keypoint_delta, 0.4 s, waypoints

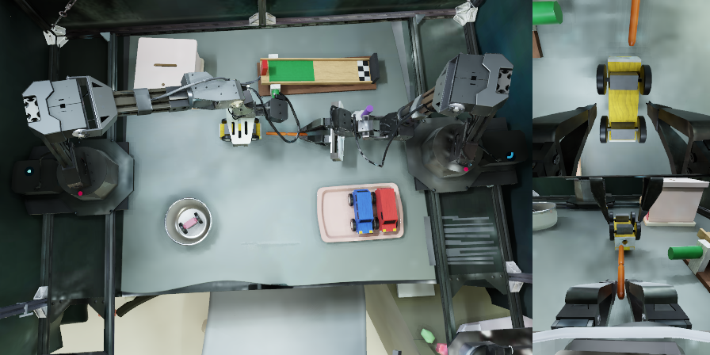R 96 993 296, -94 34 4, 4 -1 100, 7. L -67 967 309, 2 100 -2, 4 -2 -100, 55. Camera 1029, 0 98 18, 100 0 0

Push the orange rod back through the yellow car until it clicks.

R500500500500500507500500493 L499522499496499494496500503
